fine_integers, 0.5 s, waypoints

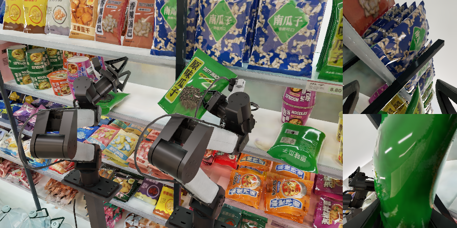R 252 -110 238, 52 85 14, 73 -35 -58, 39. L 249 203 288, 81 -35 47, -57 -35 74, 97. Camera -536 -372 605, 79 39 -47, 44 -90 0
25230,-10998,23795,-15176,-3022,-12080,3859,24924,20331,28788,11696,3564,15548,9737

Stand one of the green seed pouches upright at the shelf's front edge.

26064,-12329,16991,-16071,-4824,-12101,0,27891,25615,21699,12854,7358,14122,9775
